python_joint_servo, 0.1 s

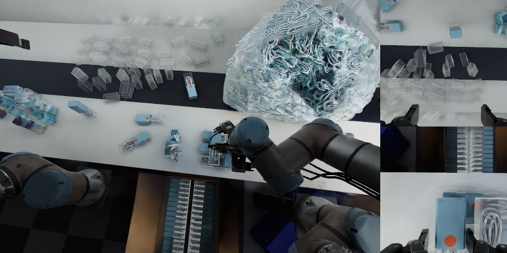R joints 130 -90 133 -133 -90 41, 208 -125 57, -1 -1 -100, 1 100 -1, 55. L joints 73 -126 112 -103 -82 -15, 379 535 420, 48 0 -88, 0 100 0, 87. Camera 84 -8 754, 30 9 -95, 12 -99 -6
right.servo_j([2.271, -1.568, 2.325, -2.317, -1.562, 0.715])
right.gripper.move(0.055)
left.servo_j([1.268, -2.196, 1.955, -1.803, -1.426, -0.260])
left.gripper.move(0.087)

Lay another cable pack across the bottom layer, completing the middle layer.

right.servo_j([2.248, -1.675, 2.246, -2.142, -1.559, 0.692])
left.gripper.move(0.088)
